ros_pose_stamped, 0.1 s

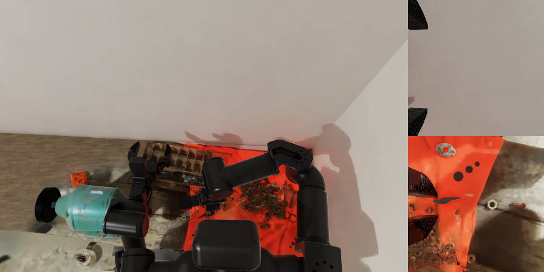R 262 31 60, -3 11 -99, 99 16 -1, 26. L 481 228 299, 96 -14 -25, -14 -99 1, 105. Camera 16 56 1249, 45 -2 -89, -5 -100 0
right_pose: {position: {x: 0.2617, y: 0.0308, z: 0.0600}, orientation: {x: -0.646, y: -0.761, z: -0.032, w: 0.046}}
right_gripper: {position: 0.0256}
left_pose: {position: {x: 0.4807, y: 0.2285, z: 0.2987}, orientation: {x: 0.788, y: -0.054, z: 0.612, w: 0.046}}
left_gripper: {position: 0.1052}

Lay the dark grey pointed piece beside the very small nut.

right_pose: {position: {x: 0.2564, y: 0.0334, z: 0.0554}, orientation: {x: -0.643, y: -0.763, z: -0.035, w: 0.049}}
right_gripper: {position: 0.0270}
